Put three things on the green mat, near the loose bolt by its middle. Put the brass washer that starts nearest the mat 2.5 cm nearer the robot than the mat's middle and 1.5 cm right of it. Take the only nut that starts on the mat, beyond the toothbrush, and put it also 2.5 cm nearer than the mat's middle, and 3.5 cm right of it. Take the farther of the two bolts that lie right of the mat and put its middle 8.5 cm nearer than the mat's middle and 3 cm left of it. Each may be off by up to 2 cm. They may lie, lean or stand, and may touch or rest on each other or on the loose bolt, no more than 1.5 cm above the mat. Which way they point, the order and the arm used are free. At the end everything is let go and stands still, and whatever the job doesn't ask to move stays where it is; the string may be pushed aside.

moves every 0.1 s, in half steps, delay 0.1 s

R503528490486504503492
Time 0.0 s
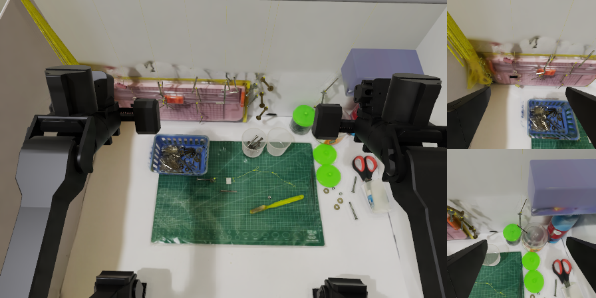C565 R567626332506564576600498495087 L449627336500564577600500500086

R505558478472508506492
R510590465458514508486
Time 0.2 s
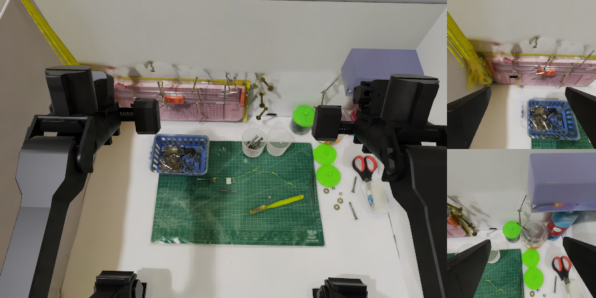C565 R568629330506569572600498494078 L449627336500564577600500500086

R512608459451516511489
R511618455447516511482
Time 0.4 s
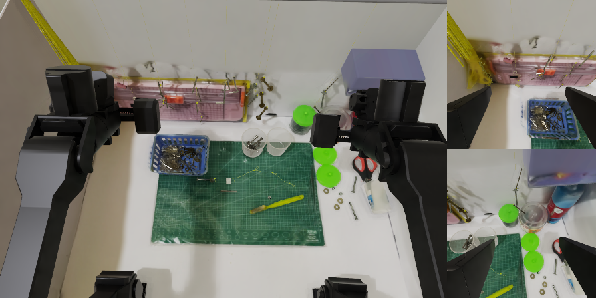C565 R569639327507579561599500489064 L449627336500564577600500500086

R511616455447516511494
R511614455447518511480
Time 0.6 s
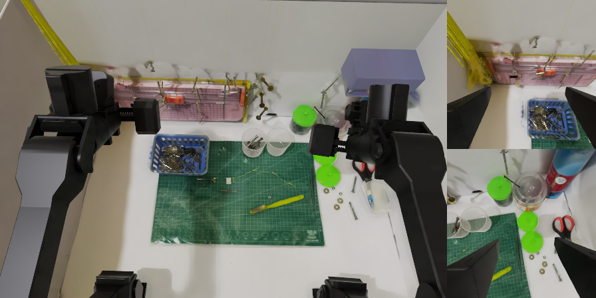C565 R570651322507589544599501483052 L449627336500564577600500500086

R511614455447518513495
R508608459449516513481
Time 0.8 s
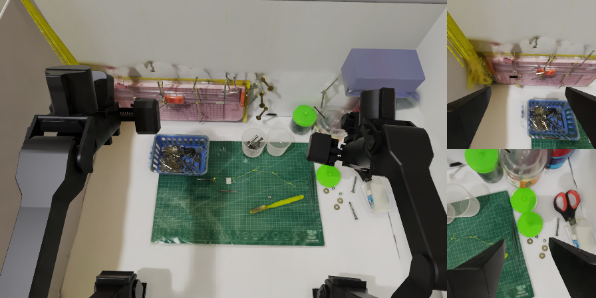C565 R571662317506596526597501476040 L449627336500564577600500500086

R506602464451516511495
R505584476468510506492
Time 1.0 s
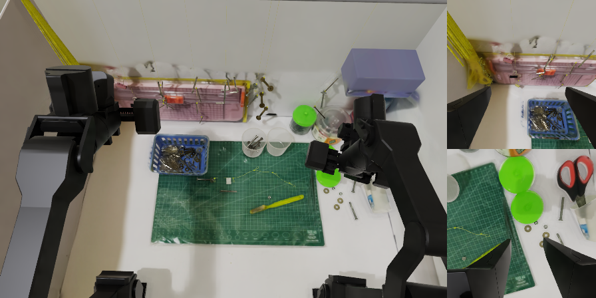C565 R572675312502600504595500470020 L449627336500564577600500500086

R503572484486504503506
R504564492
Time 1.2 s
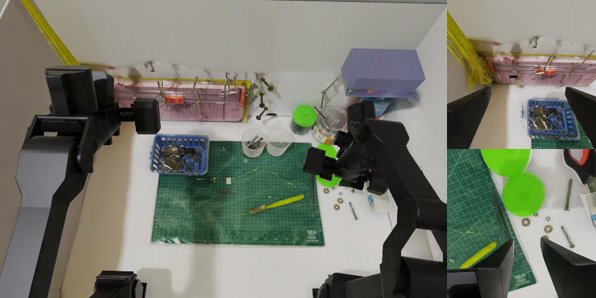C565 R572683310501600498595499468026 L449627336500564577600500500086

R502566494
R500540498
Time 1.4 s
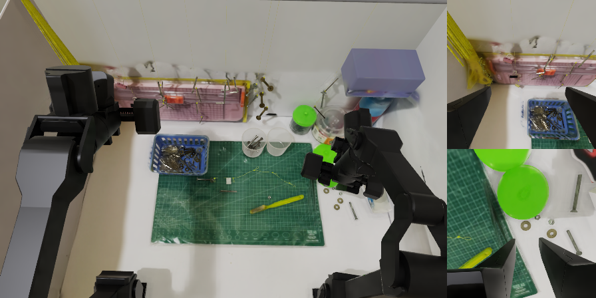C565 R573687310500600498595499468025 L449627336500564577600500500086

R498512500
hold
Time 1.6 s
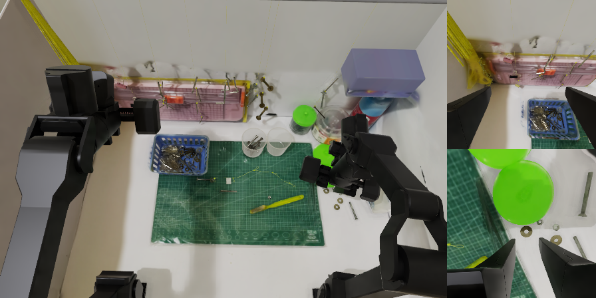C565 R573691310500600499595499468025 L449627336500564577600500500086

hold
hold
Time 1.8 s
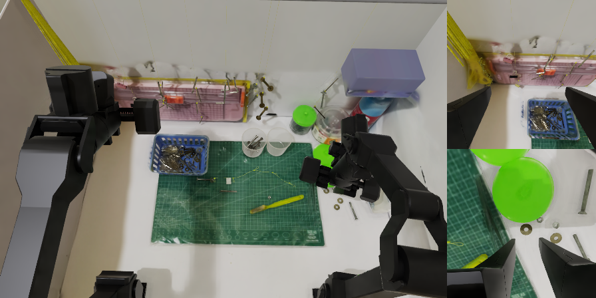C565 R573691310500600498595499468025 L449627336500564577600500500086

hold
R500504502
R502508502
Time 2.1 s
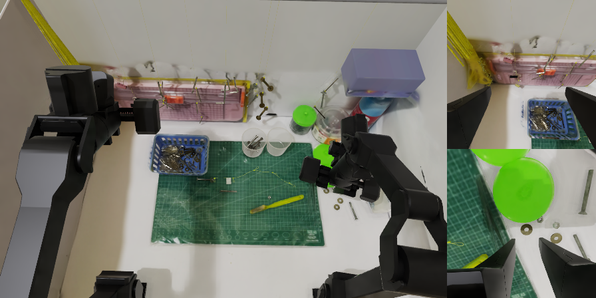C565 R573691310500600498595499468025 L449627336500564577600500500086

R502510502
R502508500
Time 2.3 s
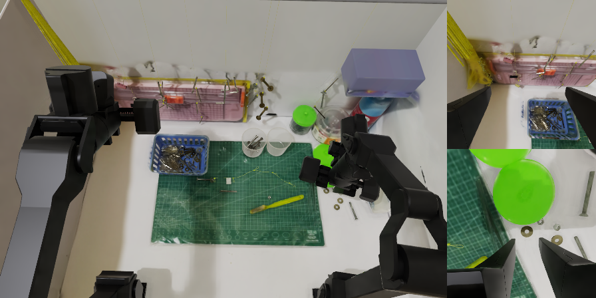C565 R573692310500600499595499468025 L449627336500564577600500500086

R500506500
R500508500
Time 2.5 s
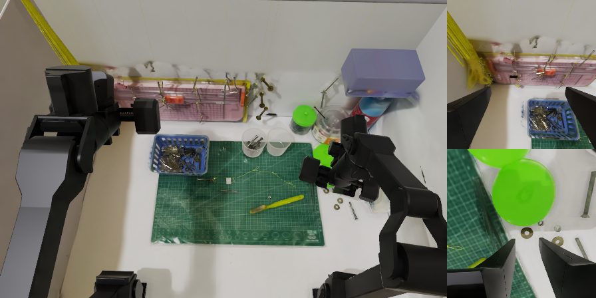C565 R573692310500600499595499468025 L449627336500564577600500500086

R500508502
R502510502
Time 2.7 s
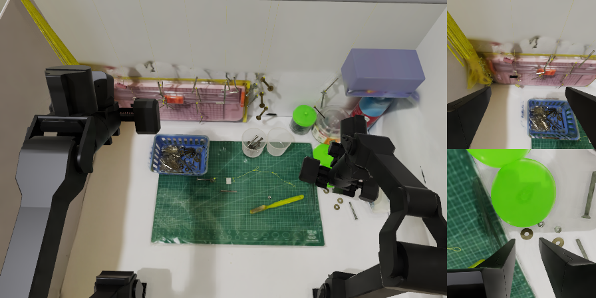C565 R573693310500600499595499468025 L449627336500564577600500500086

R502510502
R500506500
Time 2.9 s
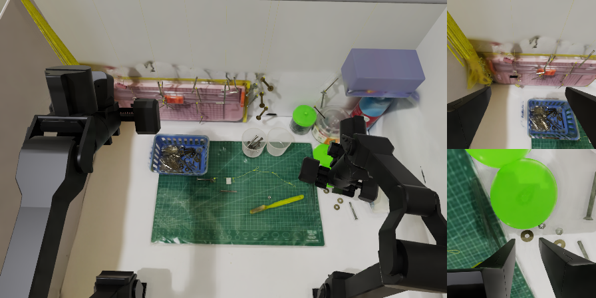C565 R573694311500600499595499468025 L449627336500564577600500500086

R500506500
R500510498
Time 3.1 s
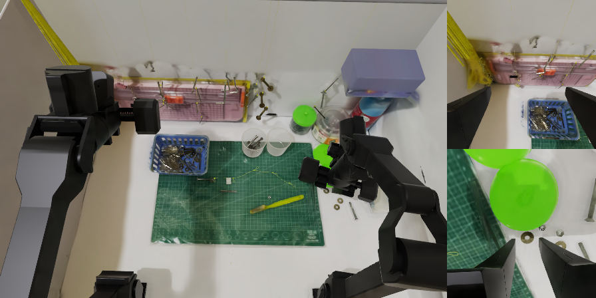C565 R573694311500600499595499468025 L449627336500564577600500500086

R500510500
R500510500
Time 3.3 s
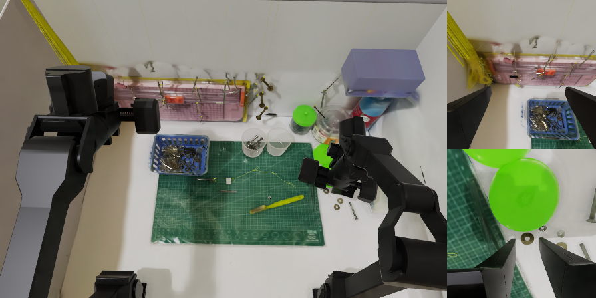C565 R573695311500600499595499468025 L449627336500564577600500500086

R502508500
R502510500
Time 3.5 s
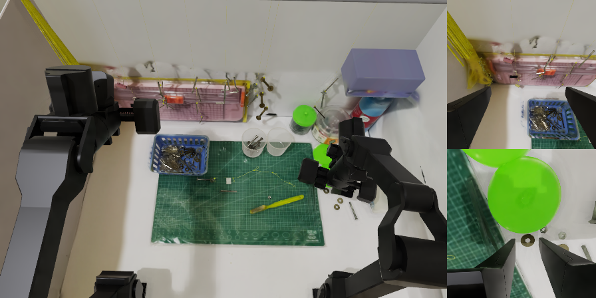C565 R573696311500600499595499468025 L449627336500564577600500500086

R500510498
R500510498
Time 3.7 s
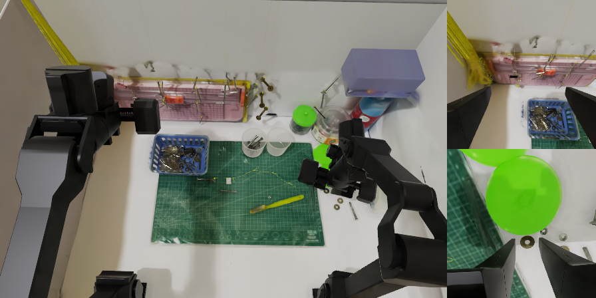C565 R573697311500600499595499468025 L449627336500564577600500500086

R500510498
R500500500
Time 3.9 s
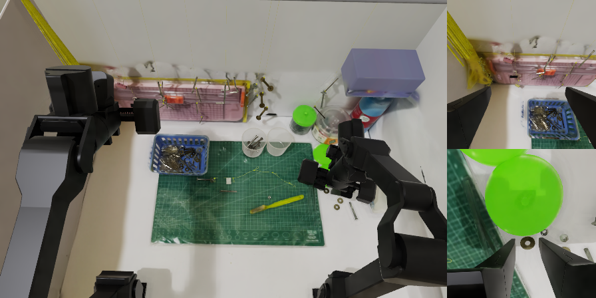C565 R573697311500600499595499468025 L449627336500564577600500500086

hold
hold
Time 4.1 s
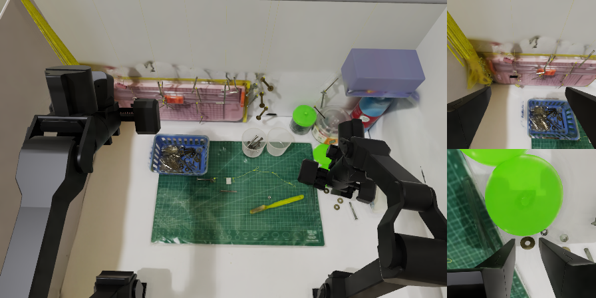C565 R573697311500600499595499468025 L449627336500564577600500500086

hold
R500504502
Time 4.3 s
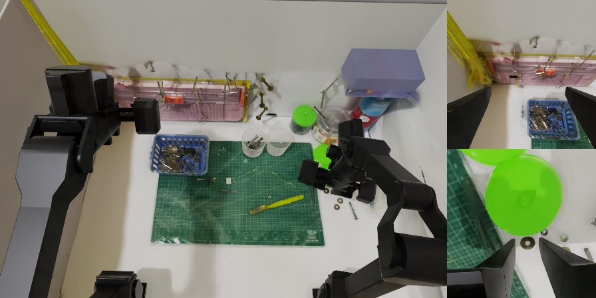C565 R573697311500600498595499468025 L449627336500564577600500500086

R500508500
R500504500502500500484
R500504498500500500484
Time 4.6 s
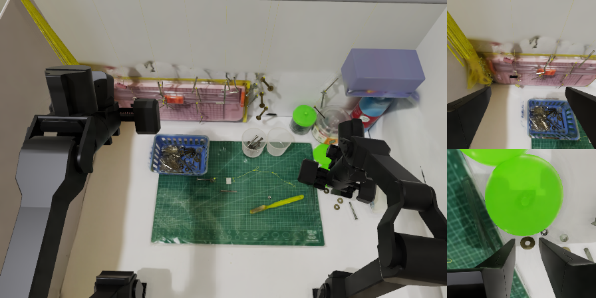C565 R573697311500600499595500468021 L449627336500564577600500500086

R502506498500500500493
R502504498
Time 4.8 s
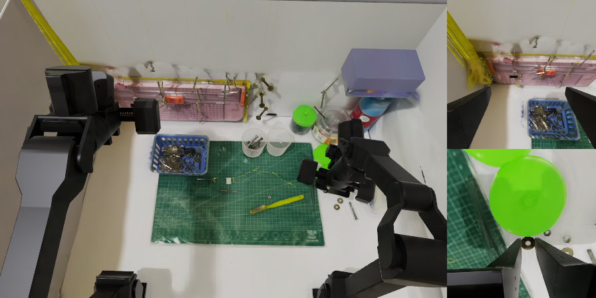C565 R573697311499600500595501468013 L449627336500564577600500500086

R502506496
R502506496
R502486498498500498506
R502466498
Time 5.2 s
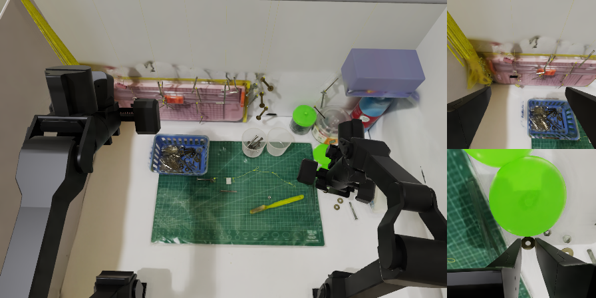C565 R573697311499600500595501468013 L449627336500564577600500500086

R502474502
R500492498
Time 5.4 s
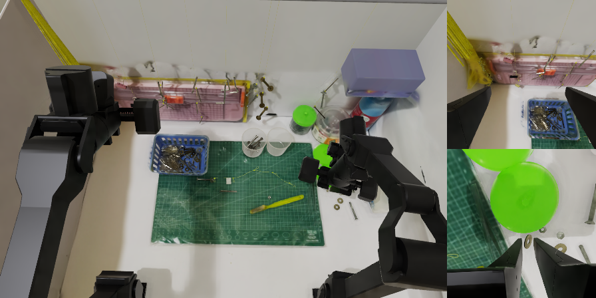C565 R573694311501600499595499468008 L449627336500564577600500500086

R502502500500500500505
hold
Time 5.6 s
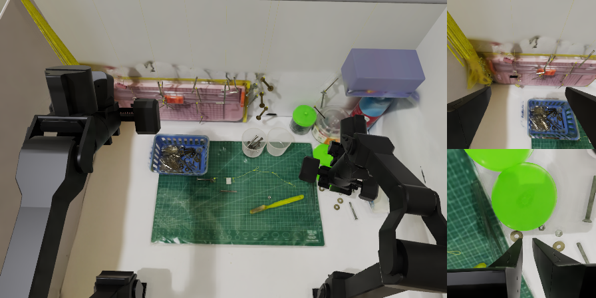C565 R573693311501600499595499468007 L449627336500564577600500500086

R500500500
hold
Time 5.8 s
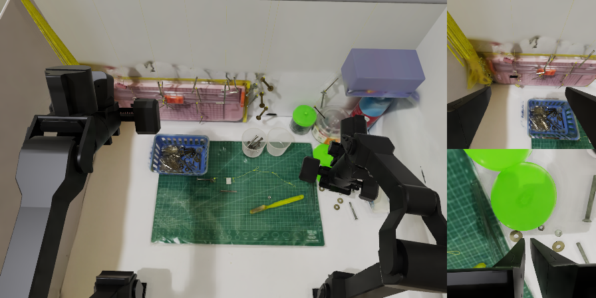C565 R573693311501600499595499468006 L449627336500564577600500500086

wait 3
R498502500500524500508
R494502502500546500508
R492502502498558500512
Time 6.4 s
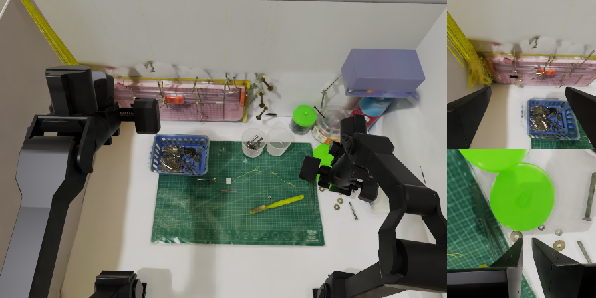C565 R573693311500600499591499459013 L449627336500564577600500500086

R490504505498558500507
R490502505500558500505
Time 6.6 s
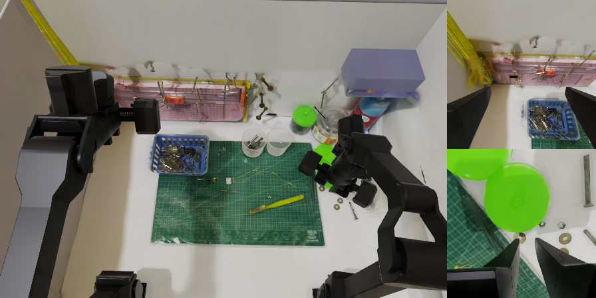C565 R572694311500600498578499438023 L449627336500564577600500500086

R492502502500558500500
R496502500500534500500
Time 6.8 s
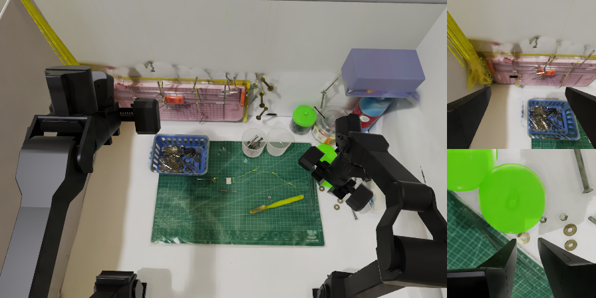C565 R570694312500600498564499423022 L449627336500564577600500500086

R498502500500512500500
R500500500
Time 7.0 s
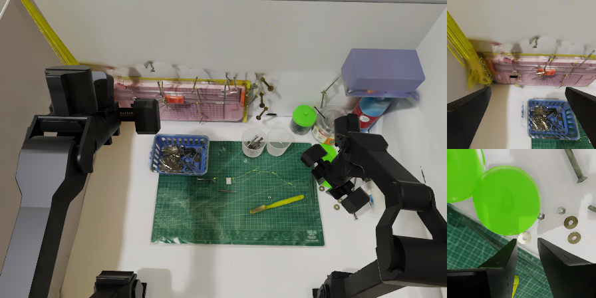C565 R570694312500600498559499419022 L449627336500564577600500500086

hold
hold
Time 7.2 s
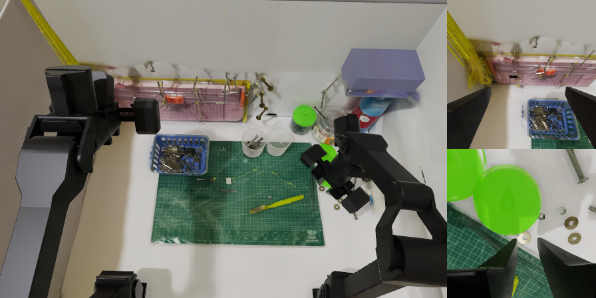C565 R570694312500600498560499420022 L449627336500564577600500500086

R500502498
R502504496500498500500
R504504494
R504506496
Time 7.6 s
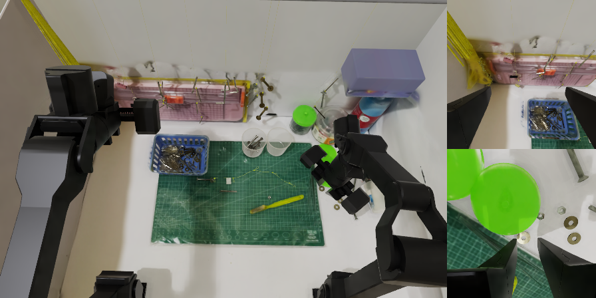C565 R571695311500600498560498420022 L449627336500564577600500500086

R502508498
R502506498
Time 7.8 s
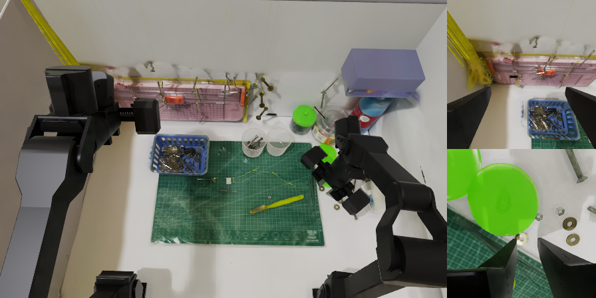C565 R571695311500600498560498420022 L449627336500564577600500500086

R502506498
R500508498
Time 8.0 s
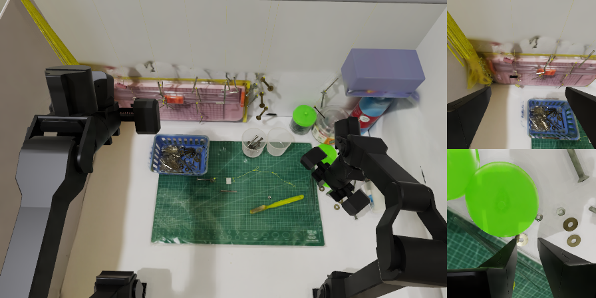C565 R571696310500600498560498420022 L449627336500564577600500500086

R500510498
R500510500
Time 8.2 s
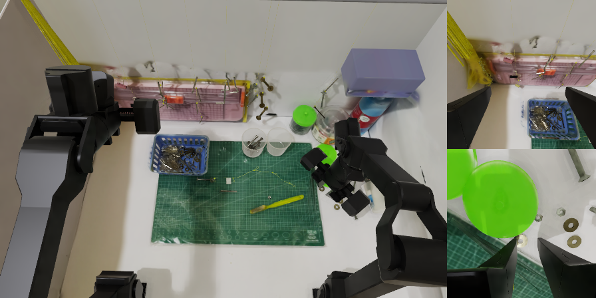C565 R571696310500600498560499420022 L449627336500564577600500500086

R500500500
R500500500
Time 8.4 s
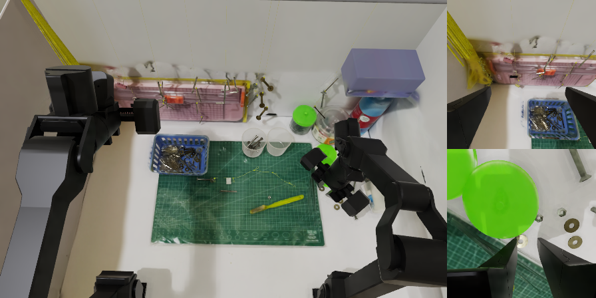C565 R571697310500600498560499420021 L449627336500564577600500500086

hold
hold
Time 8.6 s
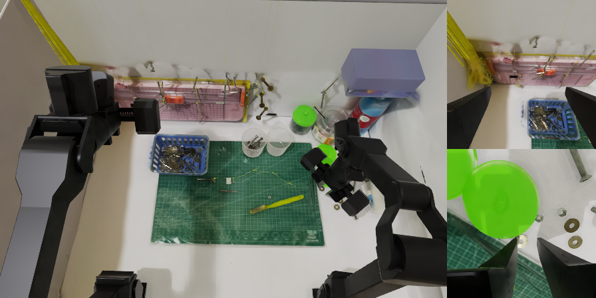C565 R571697310500600498560499420021 L449627336500564577600500500086

R500504500
R500506500
R504506496
R508504492
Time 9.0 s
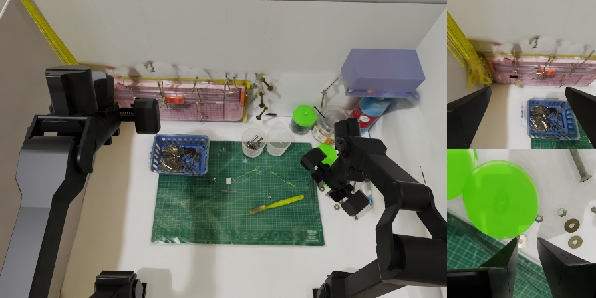C565 R571697310500600498560499420021 L449627336500564577600500500086

R507506488
R509504487
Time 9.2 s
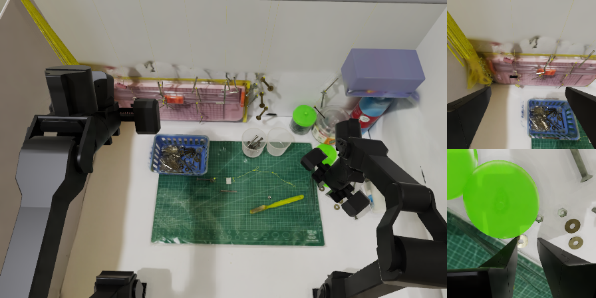C565 R571697310499600500560501420023 L449627336500564577600500500086

R509504487
R507506488
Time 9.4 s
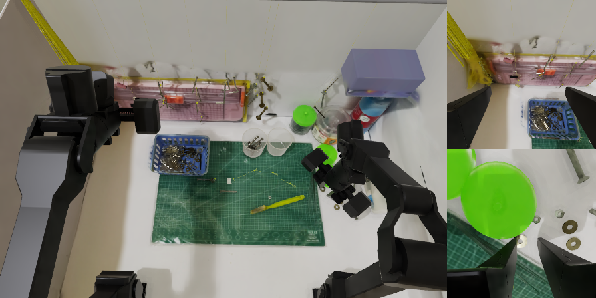C565 R572697310499600500560501420023 L449627336500564577600500500086

R506498492
R502490492
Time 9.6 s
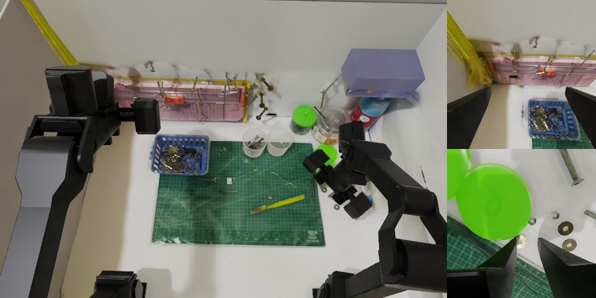C565 R572697309500600500560500420023 L449627336500564577600500500086

R496486502
R491482513
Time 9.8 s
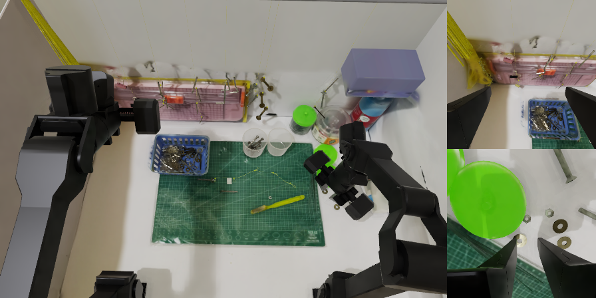C565 R572695308500600498560498420023 L449627336500564577600500500086

R493488512
R498498504
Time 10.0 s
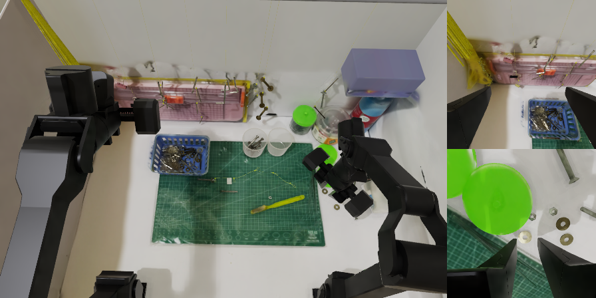C565 R571694310500600498561499420023 L449627336500564577600500500086

hold
hold
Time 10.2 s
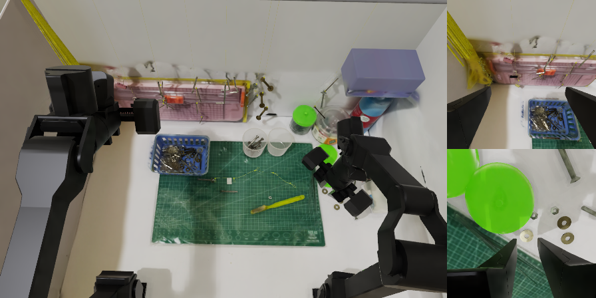C565 R571694310500600498561498420023 L449627336500564577600500500086

hold
R500504500
R502506500502500502500
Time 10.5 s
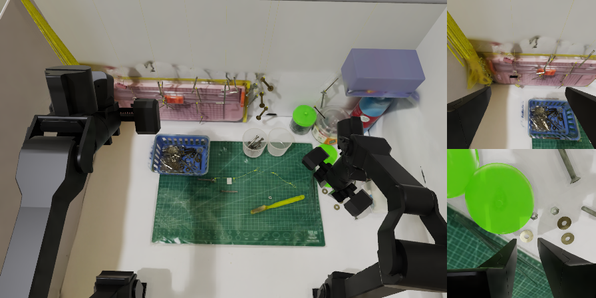C565 R571694310500600498561499420023 L449627336500564577600500500086

R502506500
R502506498
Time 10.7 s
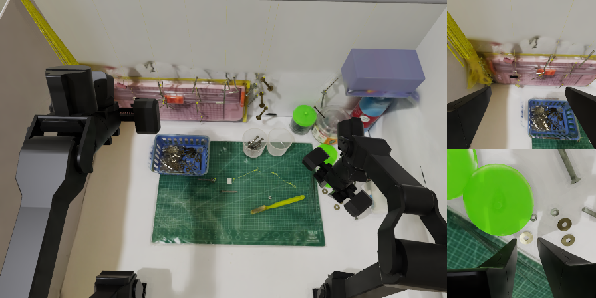C565 R572695310499600499560499420023 L449627336500564577600500500086

R498508498
R500506500
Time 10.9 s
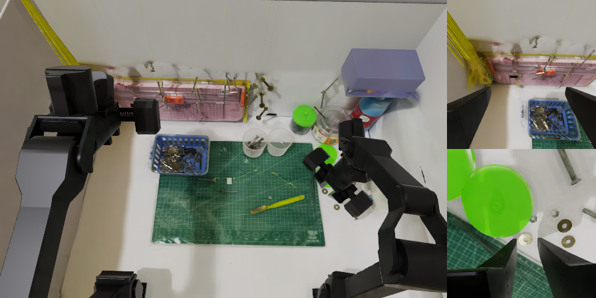C565 R572695310499600499560499420023 L449627336500564577600500500086

R500506500
R500508500
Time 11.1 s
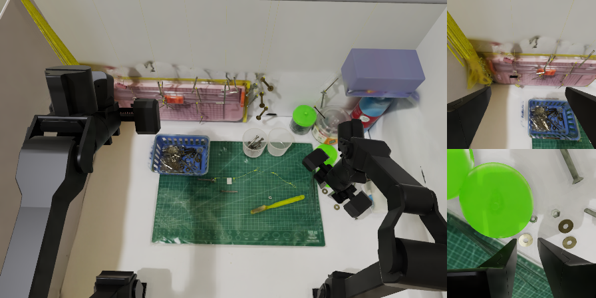C565 R572696310499600499560499420023 L449627336500564577600500500086

R500510498
R500510498
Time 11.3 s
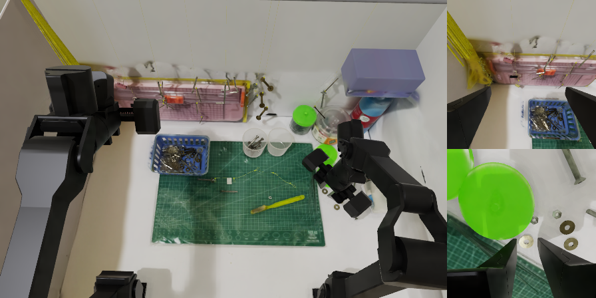C565 R572697310499600499560499420023 L449627336500564577600500500086

R500508500
R500500500
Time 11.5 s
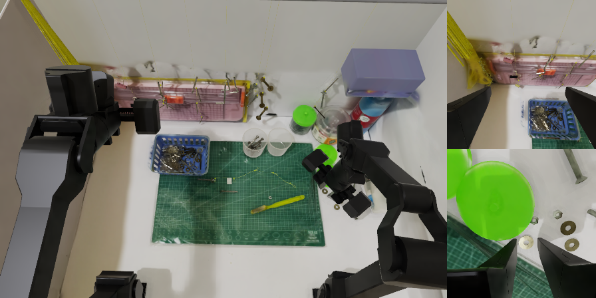C565 R572697310499600499560500420022 L449627336500564577600500500086

R500500500
R500502498
R500498498
R500498498
hold
R500502498
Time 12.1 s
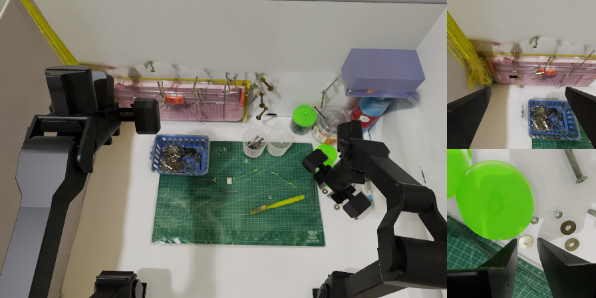C565 R572697309499600499560499420022 L449627336500564577600500500086

R500506500
R500504500500500500488
R500502500500500500488
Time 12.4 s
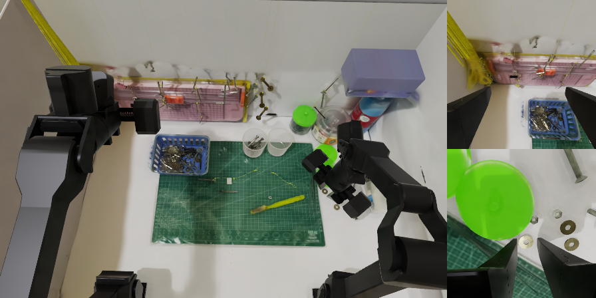C565 R572697310499600500560500420014 L449627336500564577600500500086

hold
R500504498
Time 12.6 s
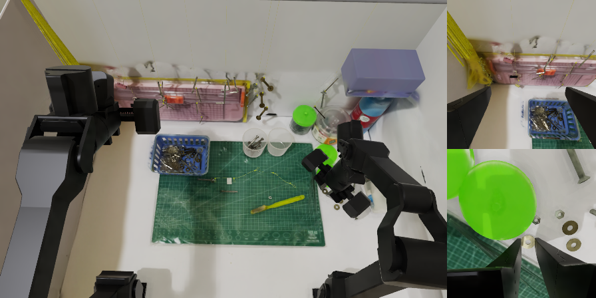C565 R572697310499600500560500420013 L449627336500564577600500500086

hold
hold
R502502496498500500507
R502502496
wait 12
R500498498
R500496498
R502492498
R500488500
